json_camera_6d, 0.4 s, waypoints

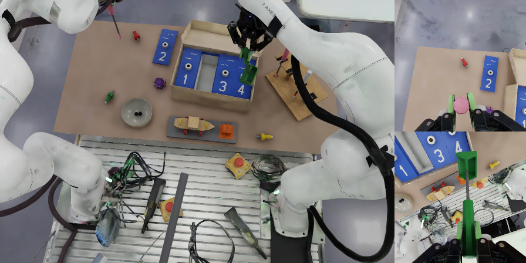R 146 -231 906, -3 61 80, 90 36 -24, 19. L -291 -424 990, -9 -19 98, 99 -11 7, 19. Camera 1162, 1 -37 -93
{"right": {"position": [0.146, -0.231, 0.906], "rotation": [0.436, -0.708, 0.556, 0.900, 0.364, -0.241], "gripper": 0.019}, "left": {"position": [-0.291, -0.424, 0.990], "rotation": [-0.092, -0.975, -0.201, 0.992, -0.108, 0.070], "gripper": 0.019}}

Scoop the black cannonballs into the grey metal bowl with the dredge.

{"right": {"position": [0.198, -0.222, 0.953], "rotation": [0.260, -0.757, 0.599, 0.965, 0.186, -0.185], "gripper": 0.000}, "left": {"position": [-0.292, -0.424, 0.991], "rotation": [-0.093, -0.975, -0.200, 0.991, -0.110, 0.071], "gripper": 0.000}}
